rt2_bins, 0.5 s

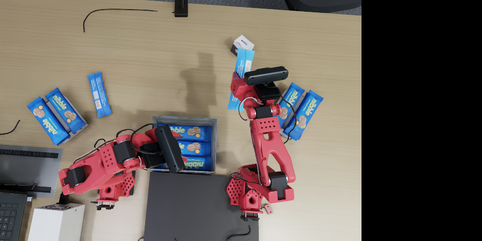R 272 -140 170, 80 16 -57, -2 97 24, 36. L 80 6 188, 28 -57 -77, 94 32 10, 47. Camera 3 -3 700, 25 2 -97, 7 -100 0

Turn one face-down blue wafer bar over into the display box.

0 108 144 167 164 92 129 190 122 131 136 80 140 150 140
